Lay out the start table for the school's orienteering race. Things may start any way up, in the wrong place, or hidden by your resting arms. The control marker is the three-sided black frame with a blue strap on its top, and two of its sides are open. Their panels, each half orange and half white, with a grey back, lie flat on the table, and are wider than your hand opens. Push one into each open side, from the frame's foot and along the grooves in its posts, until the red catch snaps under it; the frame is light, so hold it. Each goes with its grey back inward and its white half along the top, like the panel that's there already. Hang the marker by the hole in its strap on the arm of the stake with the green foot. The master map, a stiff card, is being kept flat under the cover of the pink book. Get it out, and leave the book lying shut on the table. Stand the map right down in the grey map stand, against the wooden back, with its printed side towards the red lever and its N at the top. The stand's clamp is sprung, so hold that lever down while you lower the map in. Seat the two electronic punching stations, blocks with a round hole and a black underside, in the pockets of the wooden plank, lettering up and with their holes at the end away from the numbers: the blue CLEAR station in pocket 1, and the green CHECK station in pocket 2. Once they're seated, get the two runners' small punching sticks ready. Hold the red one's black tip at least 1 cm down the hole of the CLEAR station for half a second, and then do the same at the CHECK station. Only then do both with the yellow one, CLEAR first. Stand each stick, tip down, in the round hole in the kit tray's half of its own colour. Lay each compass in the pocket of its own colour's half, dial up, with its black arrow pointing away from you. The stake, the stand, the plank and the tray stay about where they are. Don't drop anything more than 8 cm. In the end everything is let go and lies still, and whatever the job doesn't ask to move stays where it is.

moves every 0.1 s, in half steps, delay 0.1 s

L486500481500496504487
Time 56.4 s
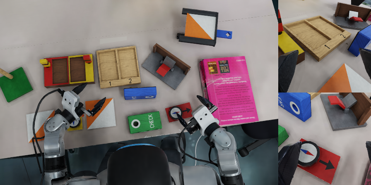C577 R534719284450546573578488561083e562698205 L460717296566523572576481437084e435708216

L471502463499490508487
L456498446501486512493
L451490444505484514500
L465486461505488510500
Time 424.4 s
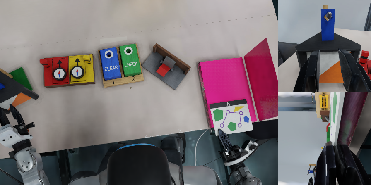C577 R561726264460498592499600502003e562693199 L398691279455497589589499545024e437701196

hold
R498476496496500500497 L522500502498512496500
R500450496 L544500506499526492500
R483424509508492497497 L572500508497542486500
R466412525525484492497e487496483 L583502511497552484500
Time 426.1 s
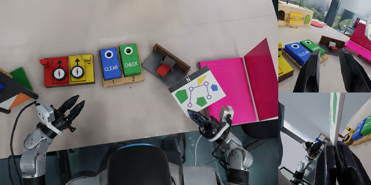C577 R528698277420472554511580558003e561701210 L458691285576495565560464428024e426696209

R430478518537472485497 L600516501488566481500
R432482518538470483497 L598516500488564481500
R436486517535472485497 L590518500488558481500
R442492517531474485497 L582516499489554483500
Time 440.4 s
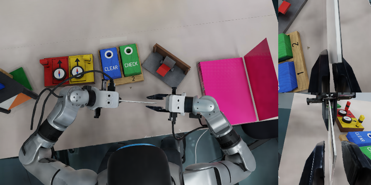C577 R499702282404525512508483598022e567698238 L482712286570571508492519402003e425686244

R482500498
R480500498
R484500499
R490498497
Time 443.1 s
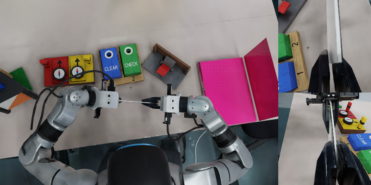C577 R496703282404525512507482598003e566699239 L481712286570571508492519402003e424686244

hold
hold
hold
hold
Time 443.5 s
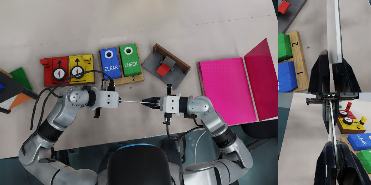C577 R496703282404525512508482598003e566699239 L481712285570571508492519402003e424686244

hold
L500500500500500500518
L500500500500500500518
L500502496498500500513
L500502496
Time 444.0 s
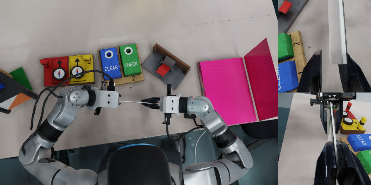C577 R496702282404525512507482598003e566699239 L481712286570571509493520402020e424686244

L500502496
L501502494
L501500494
L501502494
L501502494
R526498500 L501500494
R550496498 L501500494500504500500
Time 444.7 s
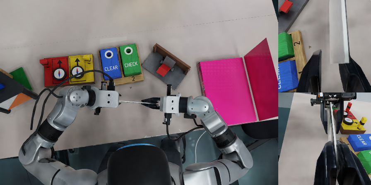C577 R497703281404525511507482598003e567698238 L481712286570571510494520402020e424686244

R572486508498506500497 L501500494
R577478519500510502497 L500500496
R553480519500508502497 L501500494
R541478538498514504497 L501502494
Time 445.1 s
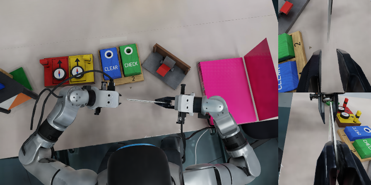C577 R508701283405526515511484598003e570695235 L482712286570571510493520402020e424686244

R535476555495522506497 L501502494
R537478561494526503497 L501502494
R534480567492528505497 L517502510500498500500
R534478575490530503497 L534504523504492498500
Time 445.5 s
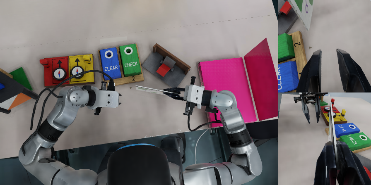C577 R514698292406524525523487597003e570694237 L482712287570570510493521402020e425687245

R530480569492528503497 L538506527506490499500
R530484567490528503497 L541512534508488501500
R532482569490528505497 L553510541512488501500
R529482565492526503497 L553510541512488501500
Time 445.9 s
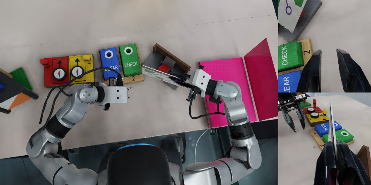C577 R519693306412523541540493591003e569692243 L493712294571567521501528404020e431689251

R527488557490524503497 L551514542512488505500
R524490552492522501497 L552514547514490505500
R523488554492522501497 L558514551515490507500
R524488552492520501497 L558514553519490510500
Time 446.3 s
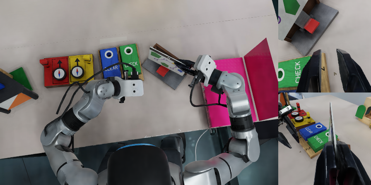C577 R522692314416523549550497587003e568690247 L502713302569566530506536407020e439691257

R524490550492520501497 L556512553521490512500
R520492542494518501497 L549514542517492510500
R514504529496512502497 L539514535515494509500
R508514519498508500497 L531512531515496509500
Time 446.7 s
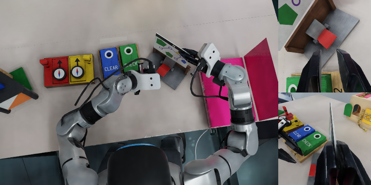C577 R525691321421524556558502581003e567689251 L511714310564565541509546412020e448691262

R505516512 L532508525515500509500
R503510510 L528508521513500507500
R503506508 L517504512508502505500
R502502504 L512508505504502502500
